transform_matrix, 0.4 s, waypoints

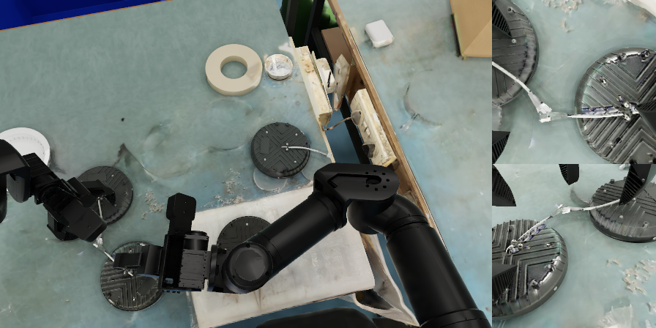R 304 265 60, 21 64 -74, -23 -71 -67, 62. L 434 345 25, -9 -7 -99, -57 82 0, 94. Camera 155 54 889, 36 -9 -93, -23 -97 0
right matrix: 0.952 -0.228 0.207 0.304 -0.308 -0.708 0.635 0.265 0.002 -0.668 -0.744 0.060; gripper: 0.062
left matrix: -0.819 -0.566 -0.093 0.434 -0.562 0.824 -0.067 0.345 0.115 -0.003 -0.993 0.025; gripper: 0.094

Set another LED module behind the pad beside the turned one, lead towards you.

right matrix: 0.962 -0.208 0.179 0.266 -0.275 -0.731 0.624 0.260 0.001 -0.649 -0.760 0.059; gripper: 0.061
left matrix: -0.838 -0.535 -0.103 0.402 -0.532 0.845 -0.064 0.333 0.121 0.001 -0.993 0.025
